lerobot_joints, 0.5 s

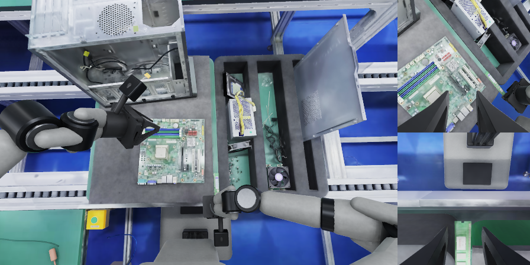R joints -63 63 -106 -135 -50 -15 -62, 166 -95 12, -21 -1 -98, -2 100 0, 35. L joints -96 68 -83 -117 106 47 -13, 398 84 270, 18 -59 -79, -63 -68 37, 28. Torso joints 671. Base. Camera 260 -39 770, 23 1 -97, -1 -100 -1
{"right_j1.pos": -62.6, "right_j2.pos": 62.5, "right_j3.pos": -106.1, "right_j4.pos": -134.9, "right_j5.pos": -50.2, "right_j6.pos": -14.8, "right_j7.pos": -62.0, "right_grip.pos": 39, "left_j1.pos": -95.5, "left_j2.pos": 68.3, "left_j3.pos": -83.0, "left_j4.pos": -117.0, "left_j5.pos": 105.8, "left_j6.pos": 46.9, "left_j7.pos": -12.6, "left_grip.pos": 31, "t1.pos": 671.1, "forward.pos": 0.0, "left.pos": 0.0, "turn_left.pos": 0.0}

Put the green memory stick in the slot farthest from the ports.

{"right_j1.pos": -63.4, "right_j2.pos": 60.2, "right_j3.pos": -108.7, "right_j4.pos": -132.7, "right_j5.pos": -50.5, "right_j6.pos": -13.4, "right_j7.pos": -59.3, "right_grip.pos": 32, "left_j1.pos": -95.5, "left_j2.pos": 68.3, "left_j3.pos": -83.0, "left_j4.pos": -117.0, "left_j5.pos": 105.8, "left_j6.pos": 46.9, "left_j7.pos": -12.6, "left_grip.pos": 33, "t1.pos": 671.1, "forward.pos": 0.0, "left.pos": 0.0, "turn_left.pos": 0.0}
